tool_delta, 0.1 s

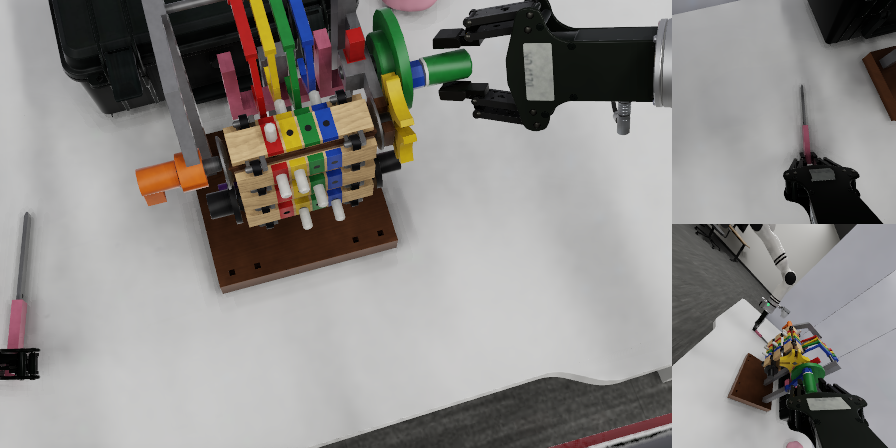R 89 573 326, -91 37 20, -17 -77 62, 35. L -292 804 153, 1 98 17, 100 -1 4, 16. Camera 822, 0 94 34, 100 0 0

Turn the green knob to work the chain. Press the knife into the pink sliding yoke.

R500499504500500500501 L501501502500500500499
